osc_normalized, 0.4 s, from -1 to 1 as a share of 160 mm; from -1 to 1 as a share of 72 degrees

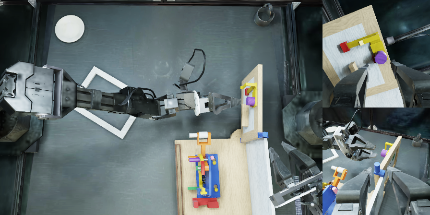R -87 -266 226, 88 41 -24, 42 -91 -1, 23. L 44 -191 147, 13 -99 7, -28 3 96, 33. Camera -122 3 857, 20 0 -98, 1 -100 0

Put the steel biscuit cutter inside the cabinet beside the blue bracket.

[0.000, 0.000, 0.000, 0.000, 0.000, 0.000, 0.25, -0.009, 0.057, -0.003, 0.000, 0.000, 0.000, -0.12]
